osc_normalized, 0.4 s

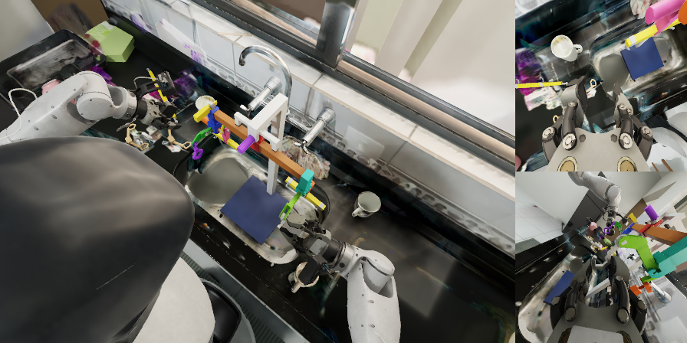R 360 -99 210, -17 97 16, 73 2 68, 32. L 416 368 204, 58 -28 -77, -43 -91 0, 42. Camera 149 -174 931, 35 28 -89, 62 -78 0

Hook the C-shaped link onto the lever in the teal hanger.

[0.001, 0.003, 0.034, -0.003, -0.005, -0.001, 1.00, 0.000, 0.000, 0.000, 0.000, 0.000, 0.000, 0.31]
